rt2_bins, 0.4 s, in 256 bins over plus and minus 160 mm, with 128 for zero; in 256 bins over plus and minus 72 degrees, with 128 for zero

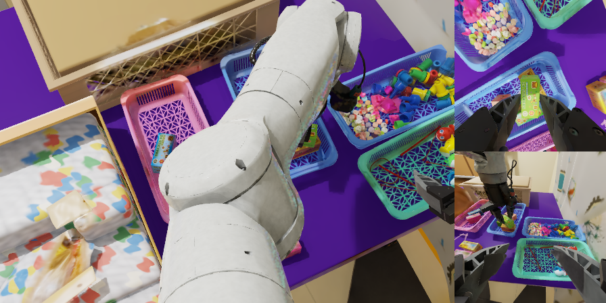R 262 -209 173, 81 12 -58, 15 -99 1, 79. L 442 -65 61, 0 1 -100, -87 49 1, 31. Camera 66 187 869, 42 -14 -90, -33 -94 -1

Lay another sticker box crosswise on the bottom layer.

0 128 128 128 128 128 128 0 128 128 127 128 128 128 184
